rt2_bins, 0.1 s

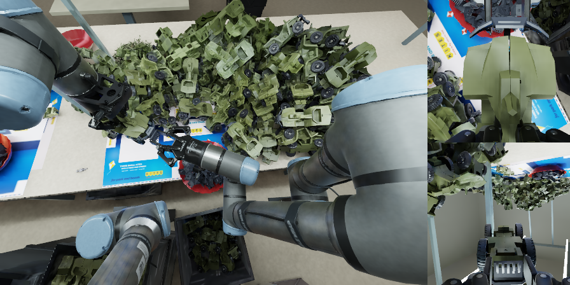R 275 162 309, 42 91 -6, -91 42 2, 37. L 321 261 329, -3 -4 -100, -91 41 1, 16. Camera 70 2 759, 37 -4 -93, -6 -100 2

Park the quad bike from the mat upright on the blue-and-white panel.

0 128 129 128 128 128 128 254 128 128 128 128 128 128 254
